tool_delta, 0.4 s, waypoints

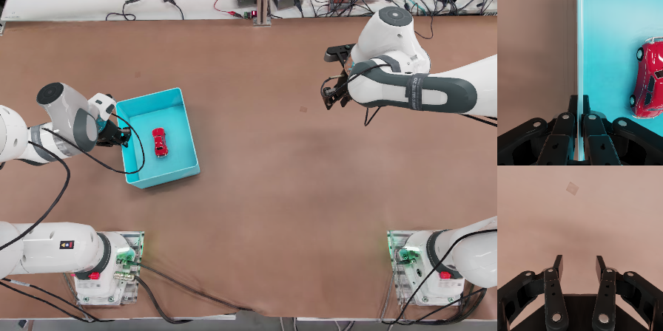R 259 838 494, -10 99 -2, 96 10 25, 46. L -459 957 416, 10 99 4, 96 -11 26, 5. Camera 1036, -2 94 33, 100 2 0

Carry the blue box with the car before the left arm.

R500500500500500500499 L495501502501498502540
